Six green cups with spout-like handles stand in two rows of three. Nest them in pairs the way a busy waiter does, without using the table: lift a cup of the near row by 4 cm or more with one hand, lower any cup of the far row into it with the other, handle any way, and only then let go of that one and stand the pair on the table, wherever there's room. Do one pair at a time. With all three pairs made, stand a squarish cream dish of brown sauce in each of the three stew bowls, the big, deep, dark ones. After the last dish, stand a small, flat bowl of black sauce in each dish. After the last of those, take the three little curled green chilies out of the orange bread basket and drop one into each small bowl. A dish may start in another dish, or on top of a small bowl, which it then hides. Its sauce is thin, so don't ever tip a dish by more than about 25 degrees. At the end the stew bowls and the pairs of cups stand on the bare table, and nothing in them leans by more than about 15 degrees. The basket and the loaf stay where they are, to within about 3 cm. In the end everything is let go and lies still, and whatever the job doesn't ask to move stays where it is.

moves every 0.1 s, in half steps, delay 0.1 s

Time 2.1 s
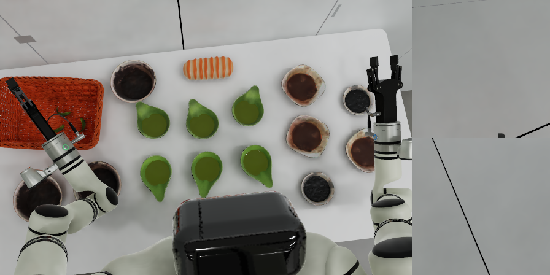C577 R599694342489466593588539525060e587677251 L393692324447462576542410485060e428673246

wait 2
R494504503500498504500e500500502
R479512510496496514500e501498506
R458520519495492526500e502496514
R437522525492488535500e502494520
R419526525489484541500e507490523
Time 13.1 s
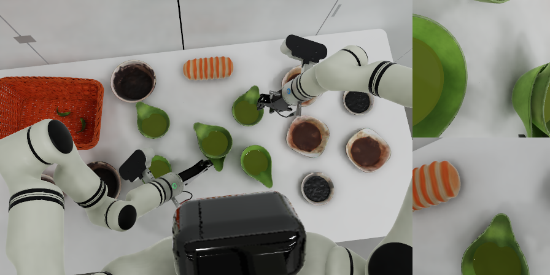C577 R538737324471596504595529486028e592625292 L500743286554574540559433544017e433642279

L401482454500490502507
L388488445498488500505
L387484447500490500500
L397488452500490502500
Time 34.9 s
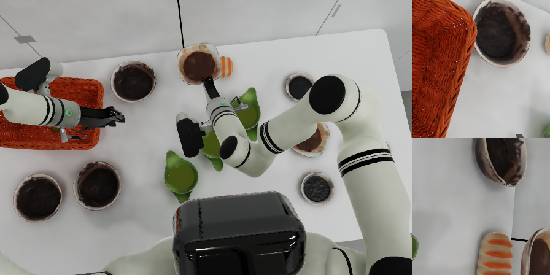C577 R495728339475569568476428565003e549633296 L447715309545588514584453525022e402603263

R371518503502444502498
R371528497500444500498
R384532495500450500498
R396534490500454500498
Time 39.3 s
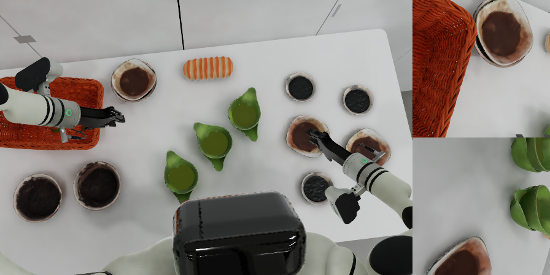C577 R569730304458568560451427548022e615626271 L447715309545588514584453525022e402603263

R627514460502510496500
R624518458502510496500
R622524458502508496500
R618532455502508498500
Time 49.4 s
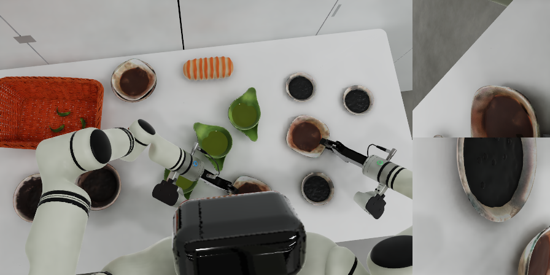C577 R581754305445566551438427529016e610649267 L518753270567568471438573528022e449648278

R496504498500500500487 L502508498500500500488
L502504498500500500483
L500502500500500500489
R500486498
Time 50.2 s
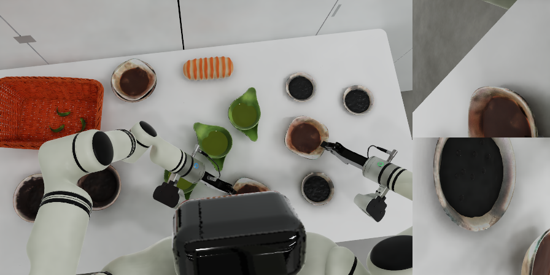C577 R578747303444567550439427529004e611642270 L519753269567568470437573527005e448647278

R423432519504486498497 L473416509502486500496
R393442516502484500497 L430418512502468500496
R386448515502484500497 L396432512504450500496e308450452
R376456512502482500497 L367450503500438504496e283476395
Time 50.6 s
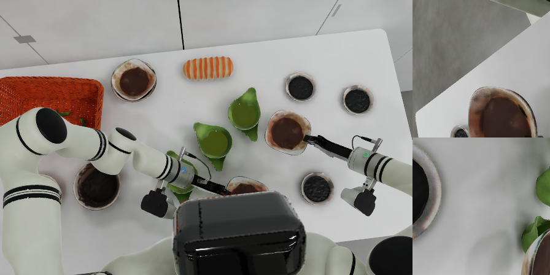C577 R560734304440567544435427523004e609628278 L511737267572567480436574518005e430634278

R377466506500480500497 L357460504500434504496
R371476501500480500497 L348474495500434504496
R366484497500480500497 L347482486498432504496
R364492489498480502497 L347494481496432504496
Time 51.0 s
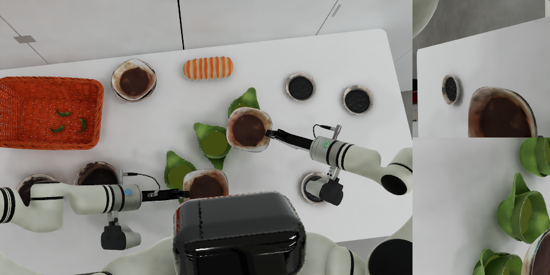C577 R535728305435567536432428513004e601623286 L485728266573567513434574490005e395631249

R367496485500480502497 L350500477496432502496
R364498476500478502497 L352502475496432502496
R364498470498478502497 L354504473496432502496
R365498464500478502497 L356504473498434500496
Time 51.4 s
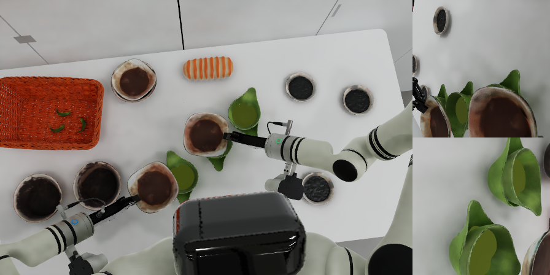C577 R508728302431567527432427504004e585626294 L455727263559568545446574460005e387625214

R367498463500478500497 L358504474498434500496
R368502455500478500497 L360508476498434500496
R369502453500478500497 L362514476498436500496
R373512445498478500497 L366522479500438500496
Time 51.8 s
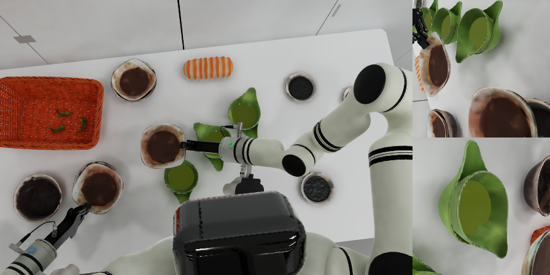C577 R482728296427567517432427494004e563628298 L426729259532569566470573438005e391622196

R373516445500480502497 L367526483502438500496e533526443
R380526440500480500497e389522469 L381530482500442500496e534532452
R380530436498478500497e396528460 L396534480500448498496
R392528439500478500497 L427526488500464498496
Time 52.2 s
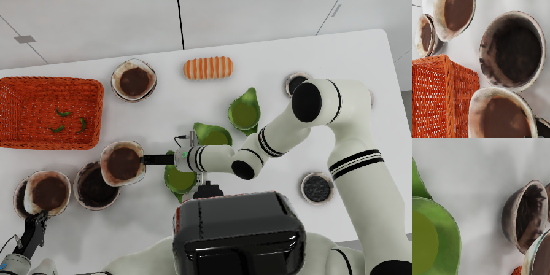C577 R456732287426566507433427486004e542632294 L399735255501569573498573431005e397626187

R406530443500482500497 L454514497502478500496
R437524457498488498497 L480504500502490500496
R461516467498492498497 L494500501
R483508486 L500498504
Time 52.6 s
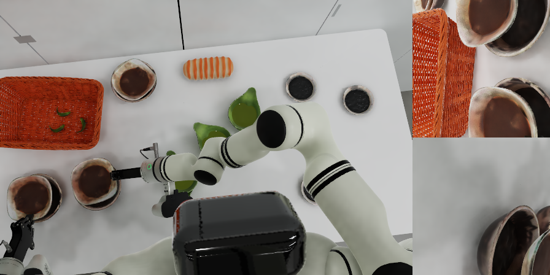C577 R440737278426567499435427479004e531638287 L391738253491569572508573432005e399629185

R495500493 L500498504
L498498504
L498498504
L498498504
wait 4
R500510500 L502510500
R502522500 L502520500
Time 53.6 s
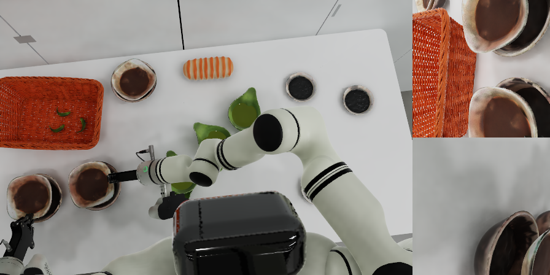C577 R438737277426567499435427478004e531640286 L390738254491568573508573432005e399630185

R504532496 L506530501
R505534494 L508534501
R503530494 L508530501
R503526494 L506524501
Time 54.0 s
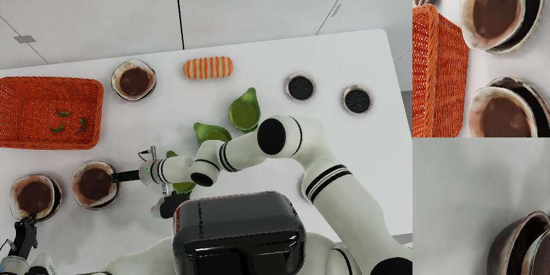C577 R439743278426567499435427478004e533646285 L390744254491568573508573432005e400635185

R501512494500500500514 L506510501500500498514
R502502496500500500507 L506502499500500498506
R512492497e505488511 L506496487
R528490499 L505494474
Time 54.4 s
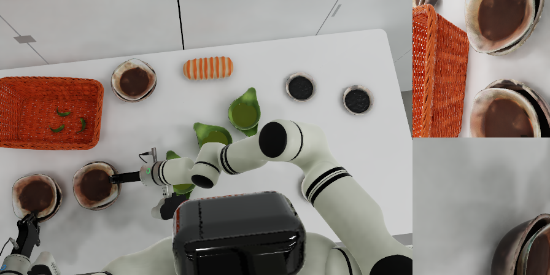C577 R439744277425566499436427478011e534648284 L391745254491567574508574433012e400637186

R547474513 L504480462
R562460523500502500500 L505466454
R581446550500510498506 L502450464496500502512
R593438565498514498506e553412544 L501440476496500502512
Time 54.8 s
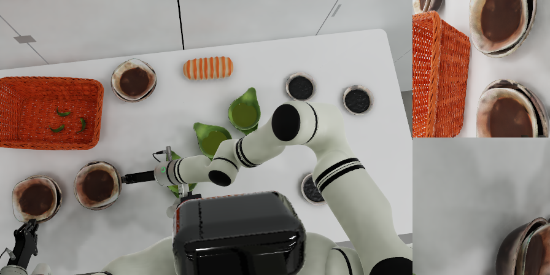C577 R450738277426567498435427480012e540639291 L392739249491567573508574433013e400631183

R602438572498514498510 L495452487498500500507
R607442569500512496507 L495470487
R618458562498516496500 L499486494
R625468554498518496500 L498496496
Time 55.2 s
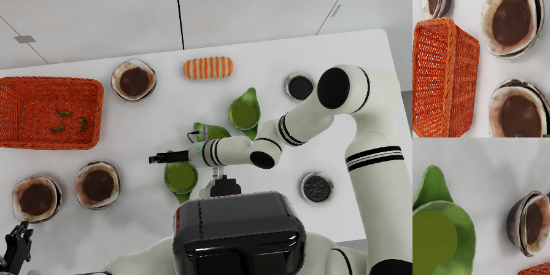C577 R471727289427569503432428488022e555624297 L392730247492568573508573433022e400622182

R632484545496518496500e605464498 L498502496
R632492541496518496500 L498502496
R634498525496516496500 L498502496
R637500514496518496500 L500502496
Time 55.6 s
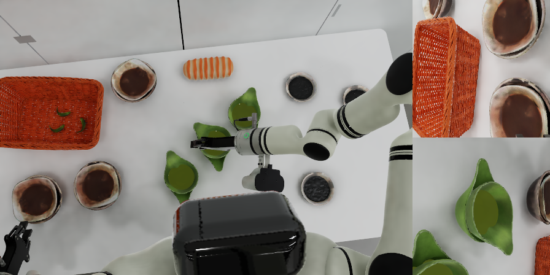C577 R497723297430571509429430498022e576617297 L392730247492568573508573433022e400622182

R641504500497518494500
R638502492494518495500
R635502477494516495500
R632502469496514496500e561480457
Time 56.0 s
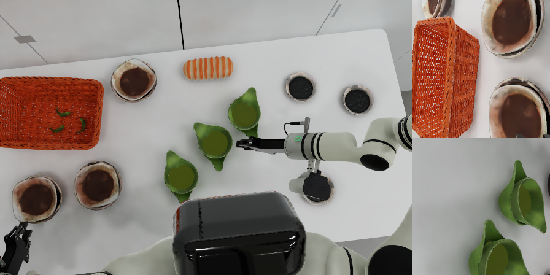C577 R525723296434573515427432509022e595613289 L392730247491568573508573432022e400621182

R629510460496516496500
R626516458498514496500
R625528450496514496500
R619536445494514495500
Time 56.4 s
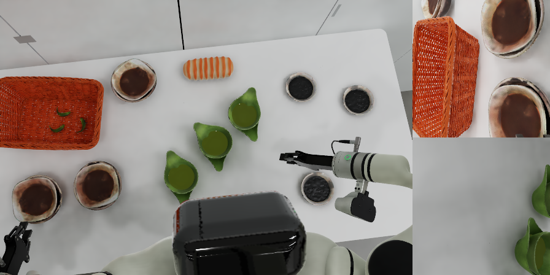C577 R551725288437575520427434518022e606612281 L392730247491568573508573432022e400621182

R612548436494514495500
R606556434494512497500
R592558432494510497500
R578554436494510497500
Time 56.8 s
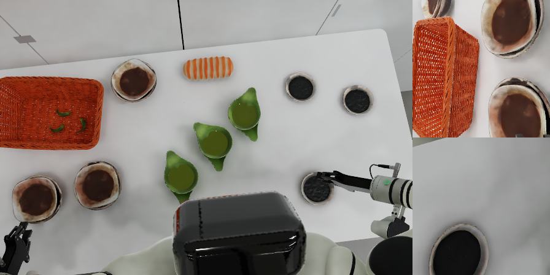C577 R574735277442578524427437526022e614620273 L392730246491568573508573432022e400621182

R552538454496508500500
R532526465
R512512481
R503506490
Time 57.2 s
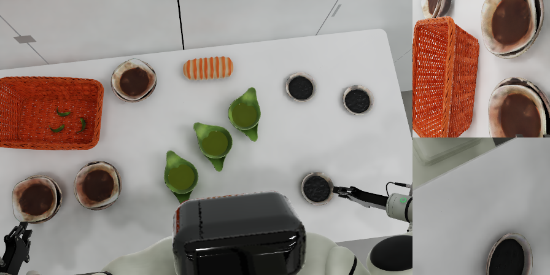C577 R584742270443579525428438530022e617629267 L392730246491568573508573432022e400621182

R498502496
R500502496
R500502496
R500502496
R500502496
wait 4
R500516498
R500530498
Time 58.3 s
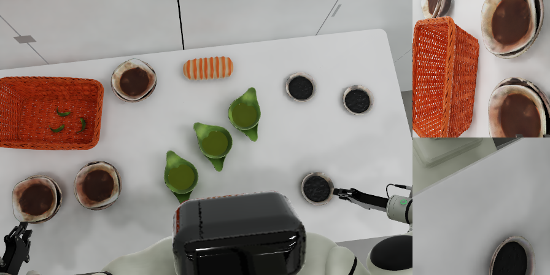C577 R585743269443579525427438530022e617631266 L392730246491568573508573432022e400621182

R496548500
R496560500
R490546499
R486526498
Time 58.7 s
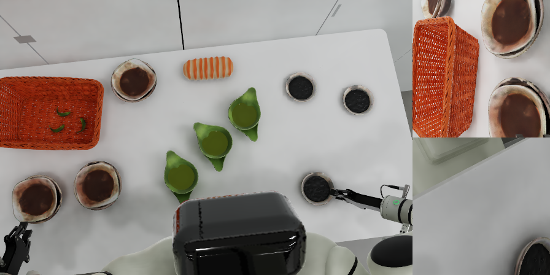C577 R585752269444579525427439530022e616639264 L392730246491568573508573432022e400621182

R492514503498502500489
R498512502498502500489
R498506504500500500482
R498502502500500500488
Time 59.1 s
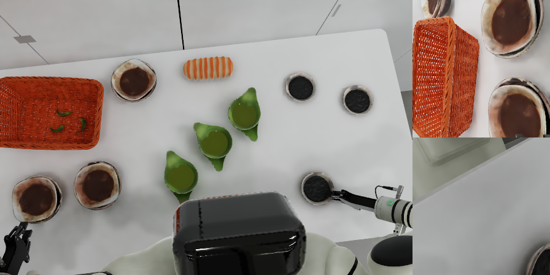C577 R584756269444579524427439531009e615642264 L392730246491568573508573432022e400621182

hold
hold
R500484502
R500468502
R492448503
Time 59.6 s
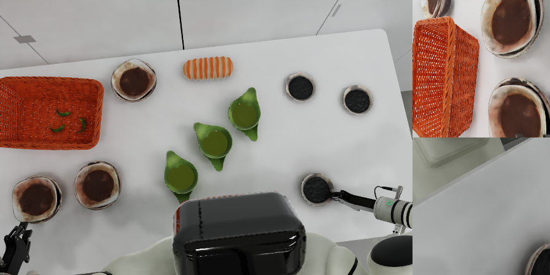C577 R583754269444579524428439532005e616640265 L392730246491568573508573432022e400621182

R480436500
R449456492
R423482485
R395498472
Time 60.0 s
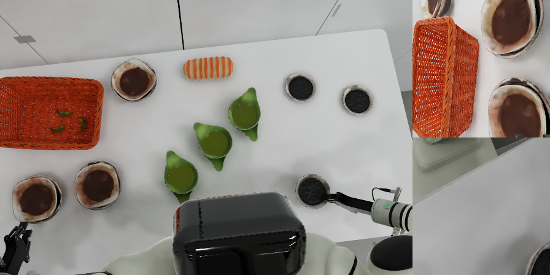C577 R575745266444579524427439531005e617632267 L392730246491568573508573432022e400621182

R383508467
R386510461
R396510462496504504497
R427508472
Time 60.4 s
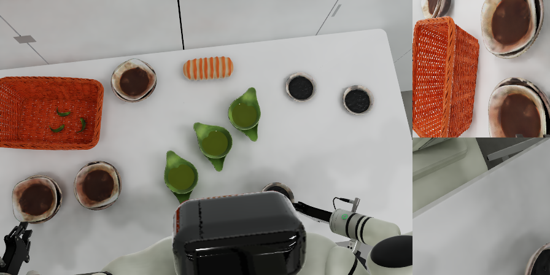C577 R552746260444579525427439529005e617637265 L392730246491568573508573432022e400621182

R452504480
R479502494
R492498499
hold
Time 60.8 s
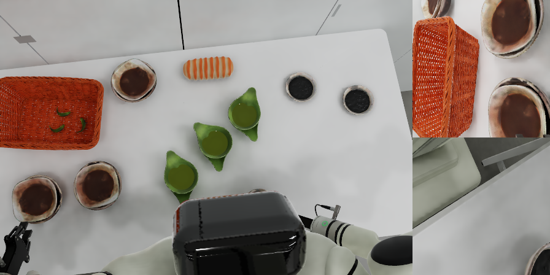C577 R543747257443579524428438531005e615643263 L392730246491568573508573432022e400621182

hold
R500510502
R500522502
R498530500
R496532498
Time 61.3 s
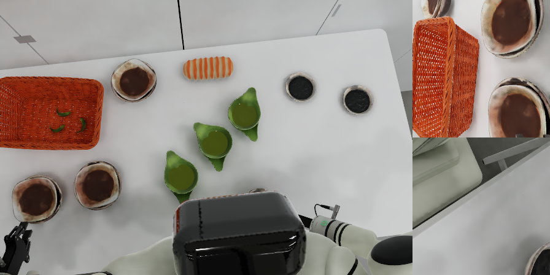C577 R544750257444579524428439531005e614645263 L392730246491568573508573432022e400621182

R496528500
R498522500
R498510500500500500514
R498498498500500500507
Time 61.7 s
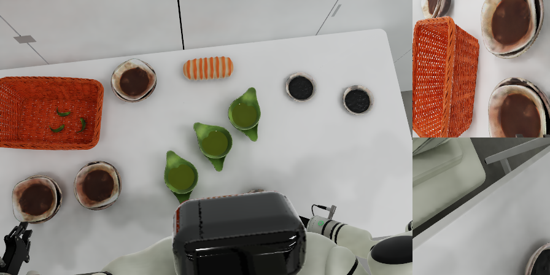C577 R543755257443579524428438531006e613649262 L392730246491568573508573432022e399621182

R509486495 L511498507500506502500
R521480492 L522496517500512502500
R538472500507496493500 L550492536500526502500
R547462509513492489500 L573488553500538502500
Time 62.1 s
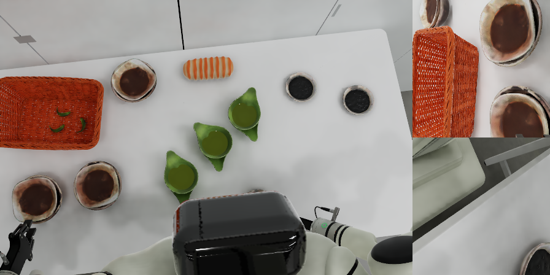C577 R545752256443579524427438530012e614646262 L396730249496569573503573432022e399621183

R554468534525486479505 L591486567498548504500
R556476559536476468505 L599486572497554506500
R558478575541476460510 L604486574500556504500
R561478581543474457507 L606488573500558504500
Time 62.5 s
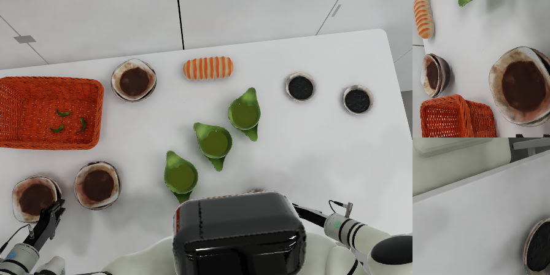C577 R556746263454582533414449506017e617639262 L416727262519570569478571434022e393619192

R561484581543474457500 L611490571499560506500
R563488582543474455500 L611490571499560506500
R561492581538476452500 L614494563499560506500
R561496583536478450500 L618494564501562506500
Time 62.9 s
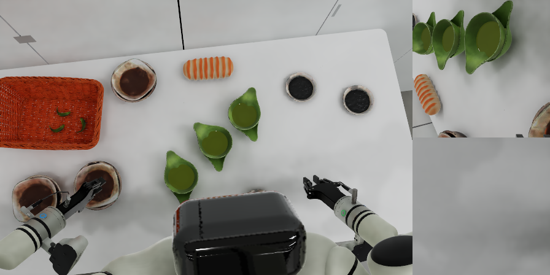C577 R569743280473581552404484475022e616638265 L439727274544573553450569447022e387620211

R562498590526476447500 L627494551502564504500
R564500590517474442500e456496565 L632490541504568502500
R565494600507472440500e444472584 L636492522504568504500
R561496598499470439500 L642488512504568502500
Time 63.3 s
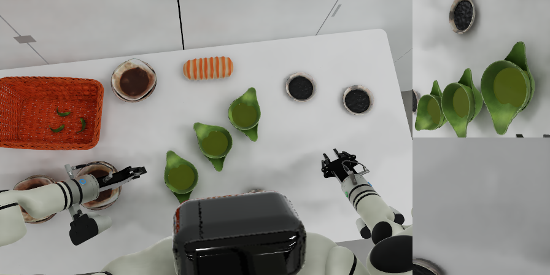C577 R583743297496579561414528458022e610638273 L463727280560575528430566473022e390620243

R563494602495466441500 L642498490500566502500
R561496598490466443500 L639506486502564502500
R556492593490466449500 L640518472500564502500e650506616
R545494584489468454500e416468551 L637526465500564502500
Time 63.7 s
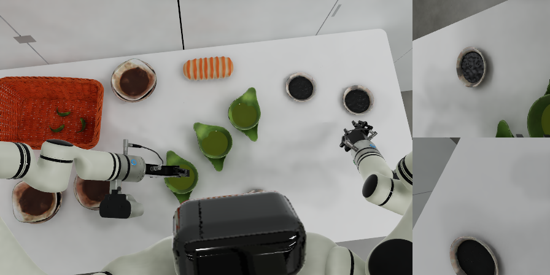C577 R598743316516580558446556437022e597630288 L489729279564577500423564504022e413619273

R531496560492478467500e432482534 L630538456500564502500
R507496543496484481500 L626544452498560502500
R504500517497492492500 L614542451498556502500
R503498508 L602540451498550502500
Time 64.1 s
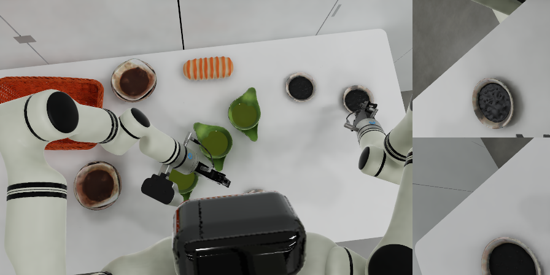C577 R604742326524579557468561428022e586626294 L514737274557579475430562535022e446623285

L569530462498536502500
R500498504 L542520465498524502500
R500498504 L516510480498512502500
R500498504 L507502491
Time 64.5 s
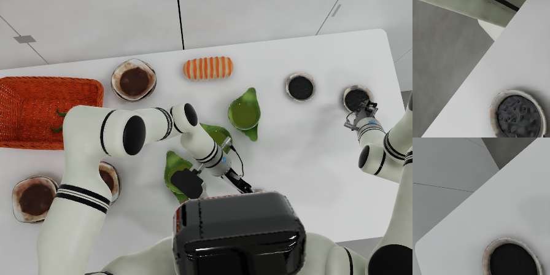C577 R604742326524579556469561427022e586626294 L526742268549579463438561548022e466630282

hold
hold
hold
hold
hold
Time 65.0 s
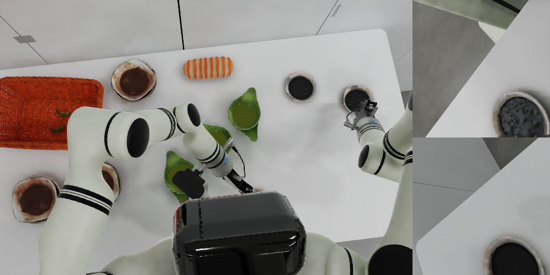C577 R604742327524579556469561427022e585626294 L527742267548579462438562549022e467631282

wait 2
R500514500 L500516498
R500530500 L500530498
R499552494 L501548492
R497566492 L503560490
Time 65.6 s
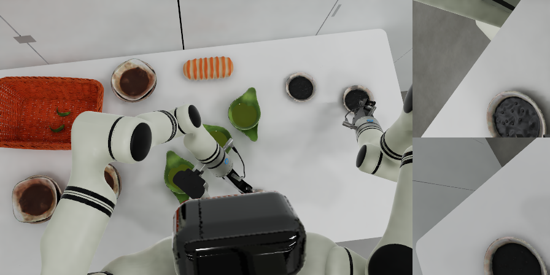C577 R605746328525578558470563428022e585630294 L527746268548579462438561550022e468635281

R499552492 L506548485
R501534494 L508528479
R502518498500502502489 L505516489498498498489
R499516494500502502489 L502512496500498500489
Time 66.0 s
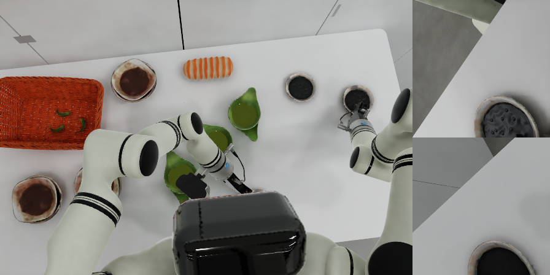C577 R605754329525578557470562428020e584637292 L528754266548579462438562549020e469645277

R499510494498502502482e490508501 L500506500500500500482
R498506496498502502488e490502503 L500502500500500500488e490508499
hold
hold
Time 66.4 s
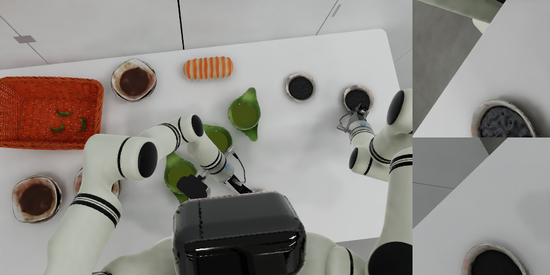C577 R605755328525579556469561427004e583638293 L528755266548579462438562549004e468646276

R498486498 L500486504
R498470498 L500472504
R494446497502494500498 L494442515500492498497
R487432492502490498498 L485420524502486498497
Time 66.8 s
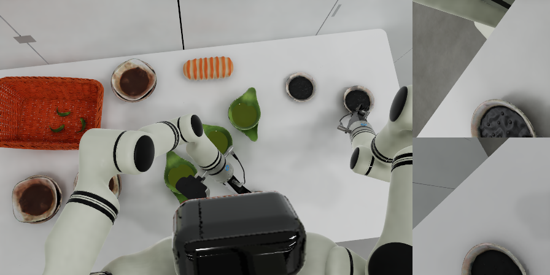C577 R604752327524580556469561427004e583635293 L527752265548578461438562548004e466641279

R461452467502476498498e493476507 L457424558504466500497
R435474450502462500498 L436438581504448500497
R410500421500452502498 L414454597504436500497
R404508410500446502498 L408460598502428498497
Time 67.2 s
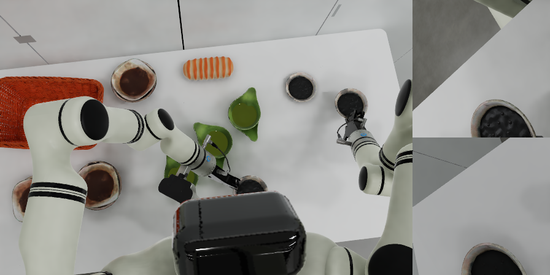C577 R594743319512578561486562423004e582633294 L518738274556579476427561530004e449626284

R399514400498446502498e474576485 L402472600502426500497
R398510402498446502498e462578482 L398478597500426500497
R391512401498444504498 L399486595502426500497
R395512401498444504498 L395496591502428500497
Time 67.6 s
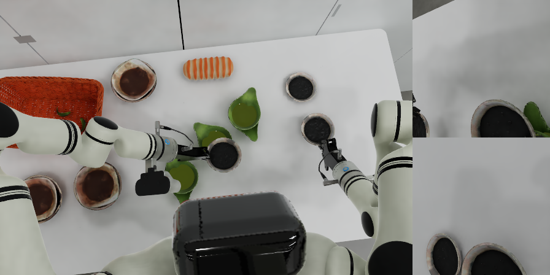C577 R574745301487578561519562424004e578646291 L499733293561579507422562490004e421624278

R406510407498450502498 L393502586500428500497
R413508416498456502498e450550476 L394504584500428502497
R439506439496470502498e460534483 L394506581498428500497
R458504459498482502498 L394510581500428500497
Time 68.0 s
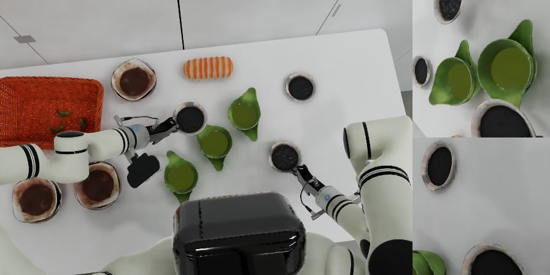C577 R556746284467579552544562434004e571657286 L479732312550579537437562453004e404632264

R484500484500492502498 L394514581500430502497
R495500493 L401516575500430500497e504560464
L411514574502436500497
L422514568502444500497
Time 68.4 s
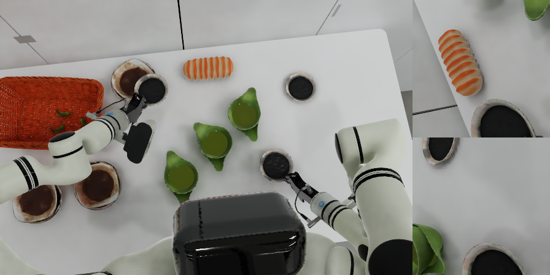C577 R552747280463579550547562437004e568659285 L457735328524579556469561427004e401644254

L448510548500460500497
L470504531500476500497
L490498519502490498497
L497494512
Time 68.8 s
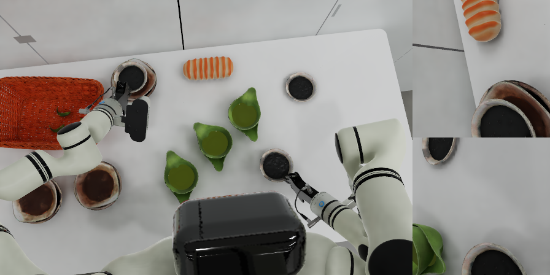C577 R552746280463579550547562437004e568659285 L447738336509580560488561421004e404650254

L499494508
L497494508
L497494506
L499494506
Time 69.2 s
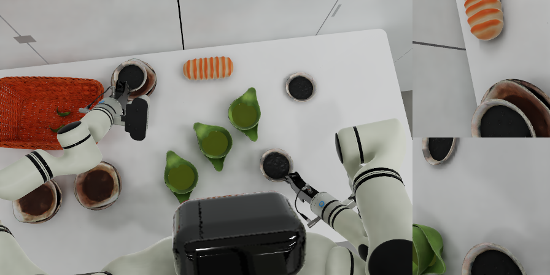C577 R552746280463579550547562437004e568659285 L447738337509579560488561422004e405650254

L500494504
L500496504
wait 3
R500512500 L500510500
R502522500 L502522500
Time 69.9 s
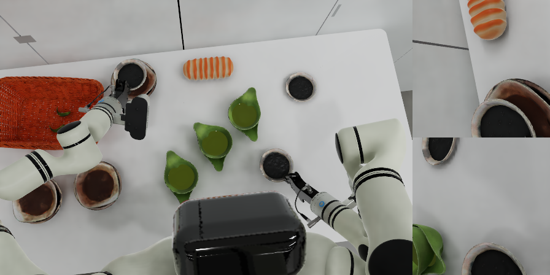C577 R552747281463579550547562437004e569659285 L447737338509579561488562422004e405651254

R502530500 L504532496
R500534500 L507536495
R498528498 L505532494
R498522496 L507526495
